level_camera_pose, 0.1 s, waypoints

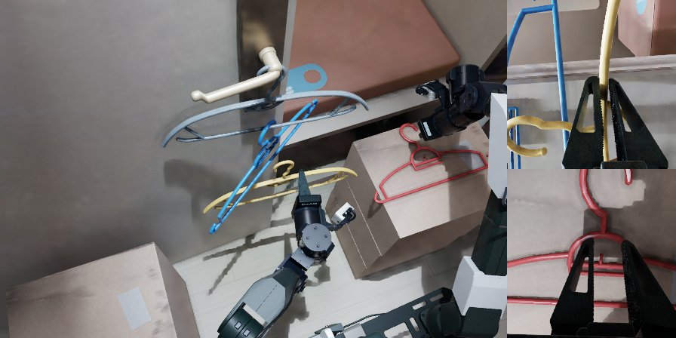R 440 950 539, -9 97 24, 95 1 32, 21. L 111 916 401, -8 1 100, -4 100 -1, 6. Camera 1119, 0 91 42, 100 0 0
R610738385491597524595501532021 L528729350492501600496600499006

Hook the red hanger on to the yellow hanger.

R610738385491597523595501532021 L528729350492502600495600498000
